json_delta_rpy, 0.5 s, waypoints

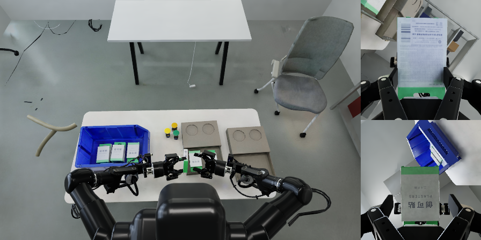R 338 -76 245, 31 93 -19, -58 3 -81, 87. L 318 -32 260, 22 -96 -15, 58 0 82, 69. Camera 1 8 1275, 49 -2 -87, -1 -100 1

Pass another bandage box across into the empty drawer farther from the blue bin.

{"right": {"position": {"x": 10.8, "y": 31.4, "z": -4.4}, "rotation": {"roll": 1.1, "pitch": -1.2, "yaw": 1.1}, "grip": 1.00}, "left": {"position": {"x": 0.4, "y": -0.2, "z": 0.9}, "rotation": {"roll": -0.1, "pitch": -0.2, "yaw": 0.0}, "grip": 0.73}}
